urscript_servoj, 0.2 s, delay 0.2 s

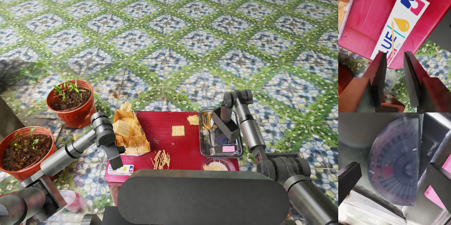R joints 156 -100 -87 -27 -15 89 68, 631 -230 26, 8 -14 -99, -87 -49 0, 64. L joints -120 -77 142 -110 -34 116 -2, 435 278 94, 0 1 -100, -87 -49 -1, 16. Camera -37 25 987, 65 2 -76, 3 -100 0
servoj([2.7222, -1.7419, -1.5186, -0.4656, -0.2701, 1.5583, 1.1894]) # right
rq_move(50) # right
servoj([-2.0887, -1.3521, 2.4805, -1.9250, -0.5908, 2.0302, -0.0277]) # left
rq_move(205) # left

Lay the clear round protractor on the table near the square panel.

servoj([2.7302, -1.7415, -1.5173, -0.4377, -0.2706, 1.5434, 1.1953]) # right
rq_move(49) # right
servoj([-2.0824, -1.3492, 2.4798, -1.9248, -0.5898, 2.0257, -0.0265]) # left
rq_move(206) # left
